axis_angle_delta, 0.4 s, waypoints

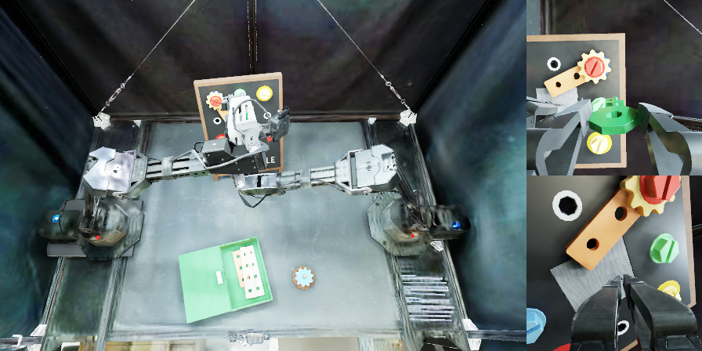R 257 39 239, 99 10 -2, 4 -27 96, 0. L 199 63 363, 86 31 -40, 42 3 91, 40. Camera -286 -20 962, 44 -1 -90, -1 -100 0

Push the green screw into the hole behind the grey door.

right position: 0.0 0.1 -0.9; rotation: -0.95 -0.06 -0.29 0.7
left position: 0.0 0.0 0.0; gripper: 0.0
